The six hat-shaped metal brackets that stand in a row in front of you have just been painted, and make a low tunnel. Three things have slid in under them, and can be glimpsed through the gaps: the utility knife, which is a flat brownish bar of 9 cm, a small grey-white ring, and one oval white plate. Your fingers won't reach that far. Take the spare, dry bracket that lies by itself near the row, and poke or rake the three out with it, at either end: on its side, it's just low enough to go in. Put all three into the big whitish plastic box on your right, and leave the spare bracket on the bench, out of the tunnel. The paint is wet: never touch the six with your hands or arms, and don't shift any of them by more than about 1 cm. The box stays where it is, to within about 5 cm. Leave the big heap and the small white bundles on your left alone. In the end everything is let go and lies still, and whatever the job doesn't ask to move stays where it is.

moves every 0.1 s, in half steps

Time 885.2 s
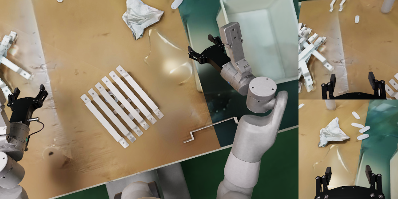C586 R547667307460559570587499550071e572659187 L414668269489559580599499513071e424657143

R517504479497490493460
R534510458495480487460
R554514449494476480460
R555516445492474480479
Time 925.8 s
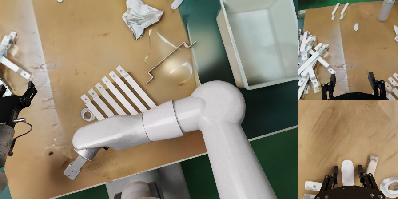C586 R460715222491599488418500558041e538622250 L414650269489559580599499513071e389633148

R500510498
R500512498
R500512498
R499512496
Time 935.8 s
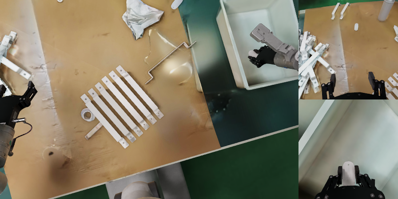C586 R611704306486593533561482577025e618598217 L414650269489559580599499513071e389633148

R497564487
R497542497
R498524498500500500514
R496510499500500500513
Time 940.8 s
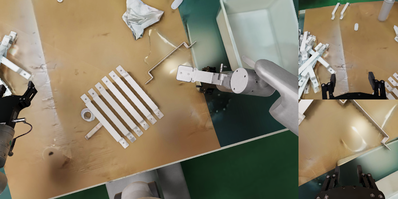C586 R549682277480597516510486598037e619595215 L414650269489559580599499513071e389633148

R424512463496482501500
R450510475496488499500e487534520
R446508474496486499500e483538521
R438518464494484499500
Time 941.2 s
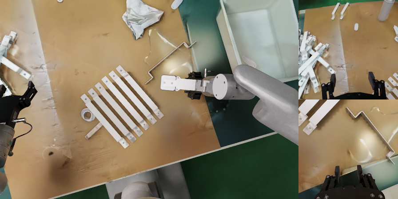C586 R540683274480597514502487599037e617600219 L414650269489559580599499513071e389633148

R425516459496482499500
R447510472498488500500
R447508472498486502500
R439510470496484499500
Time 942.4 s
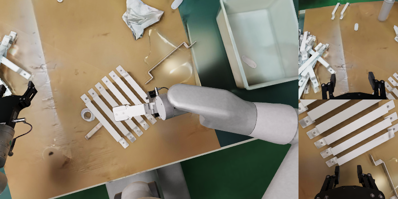C586 R506688257481598503472492596037e596615239 L414650269489559580599499513071e389633148

R428510466498482500500
R450506477498488500500
R450508475498488500500
R441510472498484498500
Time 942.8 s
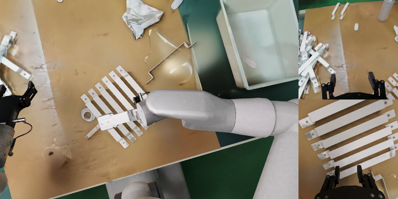C586 R497690253481598501465493593037e588618244 L414650269489559580599499513071e389633148

R431512462497480497500
R450506475498488500500
R450506475498488500500
R443510471498484498500
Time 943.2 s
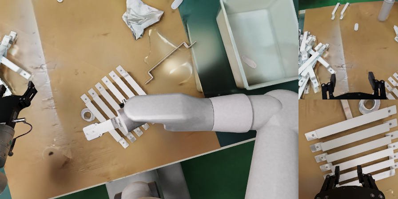C586 R486691247483598497456495590037e577620248 L414650269489559580599499513071e389633148

R430512464497480497500
R450508475498486500500
R450506477498488500500e443490516
R443510471498484498500e429486517
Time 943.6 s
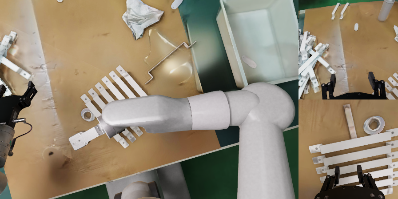C586 R475693242484599493447497585037e565620252 L414650269489559580599499513071e389633148

R429508470500480498500
R450506477498486498500
R453512473498488498500
R445518471498486498500
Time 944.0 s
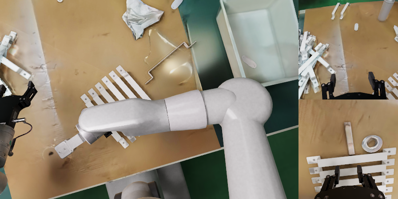C586 R463695237487599492438498579037e550619253 L414650269489559580599499513071e389633148

R438520464498482500500
R454514475498488500500
R475524484498492498500e464496496
R488536489e476500497
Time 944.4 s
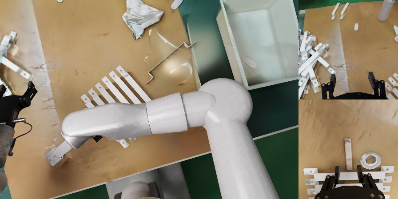C586 R455699233488599490433499574037e541620252 L414650269489559580599499513071e389633148

R493534494
R493528492
R494526490
R496522491498496500500
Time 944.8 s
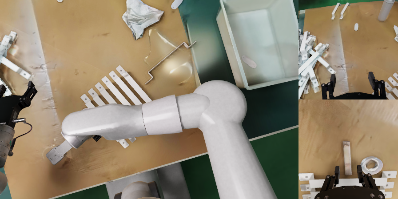C586 R454704233488599490433499574037e539621251 L414650269489559580599499513071e389633148

R498518491
R497516493
R497516493
R497516493
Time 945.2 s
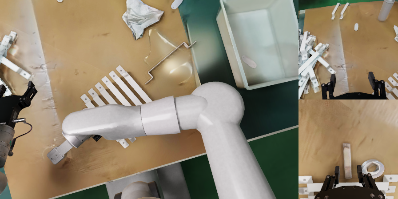C586 R453707233488599489432500573037e538622250 L414650269489559580599499513071e389633148

R497514493
R497510493
R499506494
R501504494
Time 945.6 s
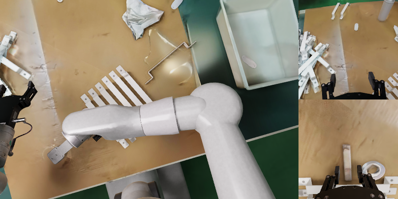C586 R453708232488599489432500573037e537623249 L414650269489559580599499513071e389633148

R501504494
R501504494
R501504496
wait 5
R500520500
R500540500
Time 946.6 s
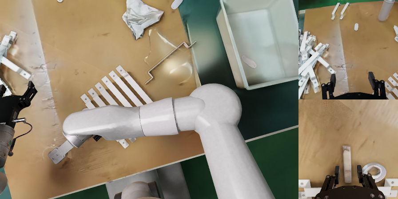C586 R453711232488599489431499573037e537624249 L414650269489559580599499513071e389633148

R502542498
R501532496
R500516498500500500463
R500506498500500500463
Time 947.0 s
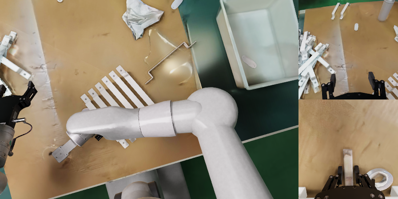C586 R453716232488599489431500573025e536627247 L414650269489559580599499513071e389633148

R500500500500500500475
R500500500500500500484
R500500500500500500484
R500500500500500500484
R486490489
R474480478
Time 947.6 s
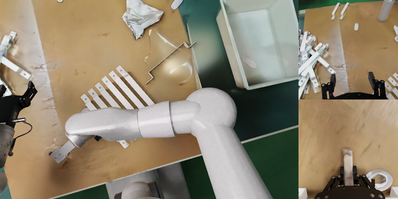C586 R452715230489599489431500573017e535626247 L414650269489559580599499513071e389633148

R476480480
R482458490
R485434493
R484448497
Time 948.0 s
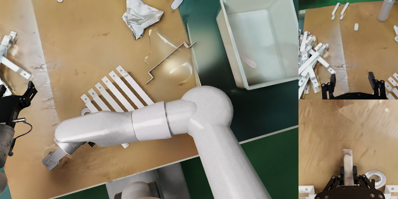C586 R449709227489599489431501573017e533624248 L414650269489559580599499513071e389633148

R491478502
R500496502
R500496502
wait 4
R521472509
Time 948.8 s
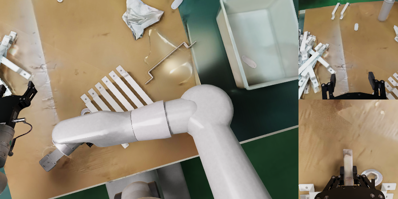C586 R448706228488599489431500572017e532623248 L414650269489559580599499513071e389633148

R541444519500504500490
R556454535504510501490
R565478539506514499490
R570490536504516499490
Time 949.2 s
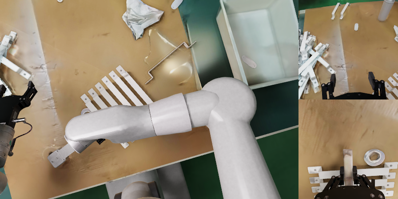C586 R460697233488599492436499577017e544619253 L414650269489559580599499513071e389633148

R544492524504510501490
R544496522504510501490
R556494525504514501490
R570496534504516499490
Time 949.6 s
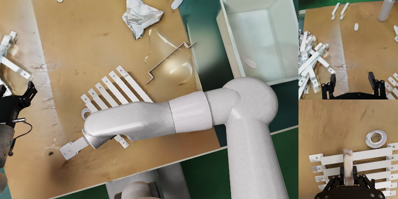C586 R470696238487599496443496582017e555618253 L414650269489559580599499513071e389633148

R546498523502510500490
R546498523502512500490
R558494525502514500490
R571494532504516499490
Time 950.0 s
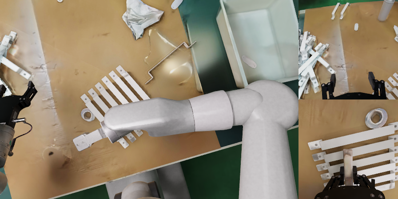C586 R480694243487599499450494587017e567617252 L414650269489559580599499513071e389633148

R547498521502510498490
R547498521502510500490
R558494525504514501490
R571494532504518499490
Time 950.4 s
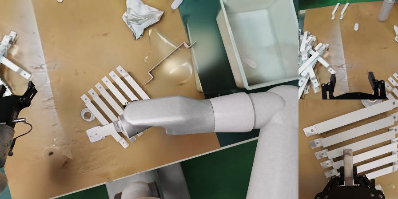C586 R491693248487599502458492591017e578616250 L414650269489559580599499513071e389633148

R547498519502512498490
R547498521502510500490
R558496525504512501490
R573494533504516499490
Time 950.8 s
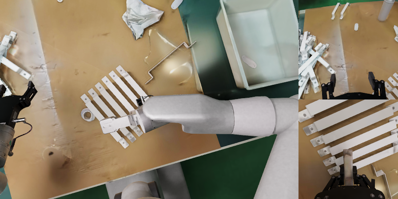C586 R501692253487599506466490594017e588613245 L414650269489559580599499513071e389633148

R547498519502512500490
R547498521502512500490
R558496523502512500490
R571494530504516499490
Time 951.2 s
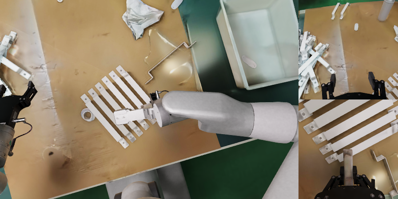C586 R512690258487599509475488596017e597611240 L414650269489559580599499513071e389633148

R549496519502512498490
R547498519502510498490
R556494525504512501490
R571494532504516501490
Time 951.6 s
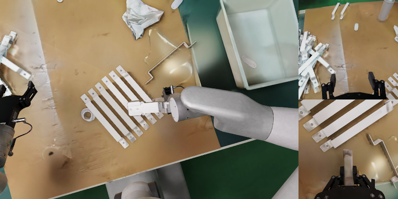C586 R522689262488598512483486597017e605607234 L414650269489559580599499513071e389633148

R549498519502512498490
R551498520502512498490
R558494523504512501490
R573494533504516499490
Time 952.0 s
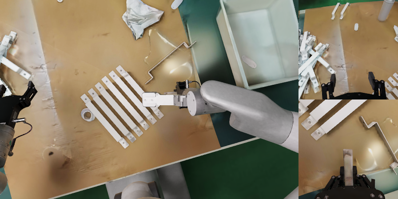C586 R531688267489598515490484598017e611604228 L414650269489559580599499513071e389633148

R549498519502512498490
R549496521502512498490
R560494526504512501490
R575494533506516499490
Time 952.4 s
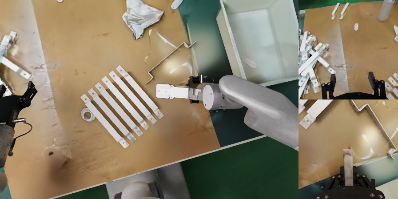C586 R543686272490598519500481598017e616599221 L414650269489559580599499513071e389633148

R553498520502512498490
R549498519502512498490
R558494525504514501490
R575494533504516499490
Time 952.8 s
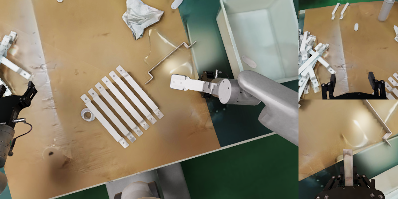C586 R552685276492597522508479597017e619595216 L414650269489559580599499513071e389633148

R552496522502510498490
R549496521502512498490
R558494525504514501490
R573494533504516499490
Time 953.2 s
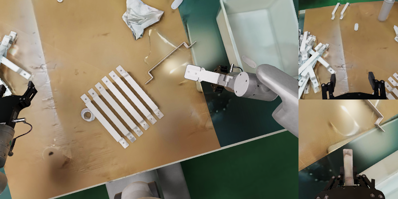C586 R565684282494597525517477596017e621592212 L414650269489559580599499513071e389633148

R551496520502512498490
R549496521502510498490
R559496528504512499490
R575494533506516499490
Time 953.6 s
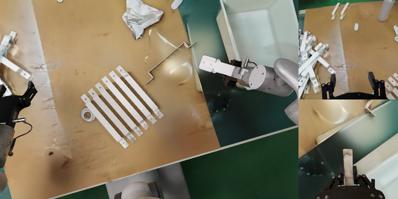C586 R575683287496596527525475593017e622590209 L414650269489559580599499513071e389633148

R549496521504512501490
R551498520502512498490
R560500526502514498490
R573498531504516499490
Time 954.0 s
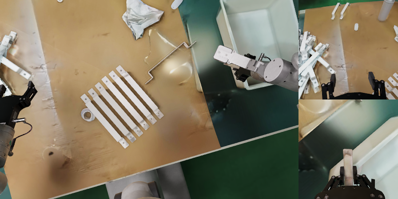C586 R585682291499596529532473591017e622588207 L414650269489559580599499513071e389633148

R549500521504510501490
R549500519502510500490
R560500524502514498490
R573500531504516499490
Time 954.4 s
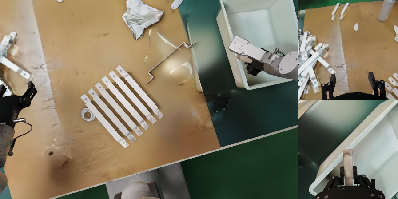C586 R597682297501595532541471586017e622588206 L414650269489559580599499513071e389633148

R547502519504510501490
R547502519502510498490
R560504526502512498490
R569504532504516499490
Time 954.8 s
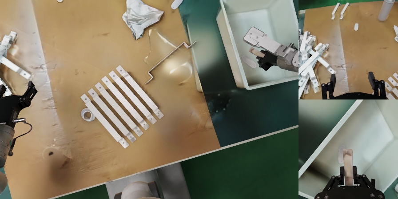C586 R608682302505594534549468581017e622588207 L414650269489559580599499513071e389633148

R543504518502510500490
R539518517502508500490
R548532523504510501490
R560540524502514498490
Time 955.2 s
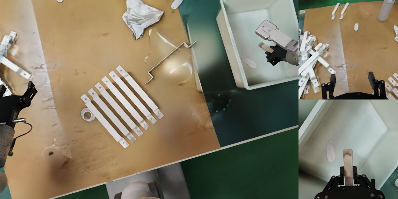C586 R618685306507593536555466576017e621590209 L414650269489559580599499513071e389633148

R538528513500508500490
R517544506
R512564503500502500490
R513582499
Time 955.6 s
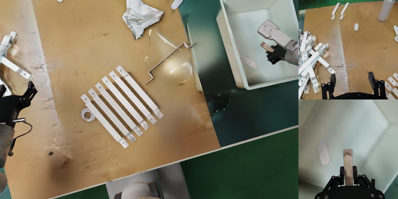C586 R623694309508593537558466574017e620594213 L414650269489559580599499513071e389633148

R507554497
R501554494
R500566498e489540514
R500576492e486546515
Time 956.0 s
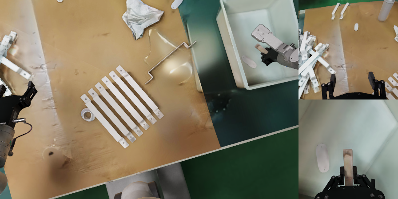C586 R623704310508592537558465574017e618599217 L414650269489559580599499513071e389633148

R499566485
R501550488
R498524498500500500514
R501512496498500500513
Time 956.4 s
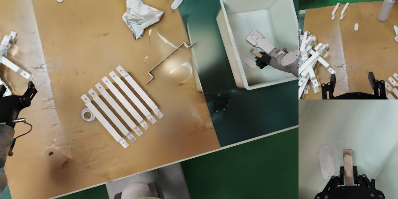C586 R623712309508593536558466574022e616604219 L414650269489559580599499513071e389633148

R503506497498500500511
R500504498
hold
hold
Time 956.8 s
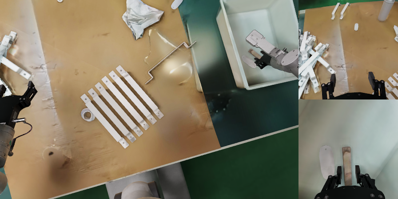C586 R623712308508593536558466574028e616603219 L414650269489559580599499513071e389633148

hold
R500484500
R500464500
R504442501
R505430503
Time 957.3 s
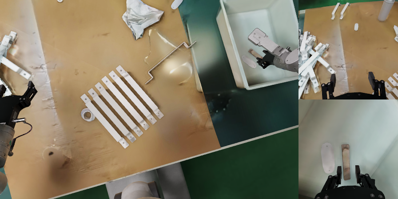C586 R623705308508593535558467575028e618600217 L414650269489559580599499513071e389633148

R505454505
R503480505
hold
hold
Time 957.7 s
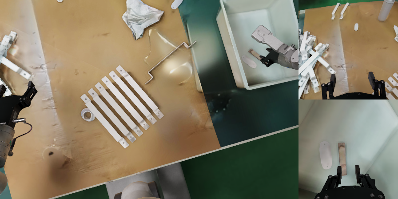C586 R623701308508593536558466575028e619598215 L414650269489559580599499513071e389633148

R502496500
R502496500
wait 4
R500464502
R500430500
R487404501502498498540
